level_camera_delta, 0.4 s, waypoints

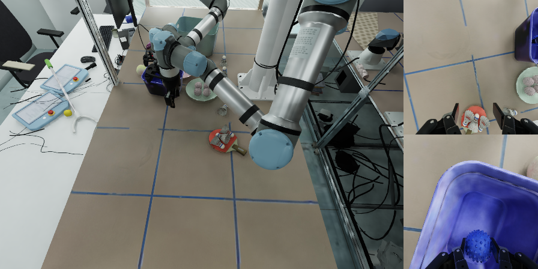R -239 899 1072, -1 100 1, -10 -1 100, 53. L -116 691 678, 2 100 7, 24 -7 97, 69. Camera 988, 1 82 58, 100 -1 0

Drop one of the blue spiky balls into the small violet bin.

R501500500500500500518 L500500500500500500501
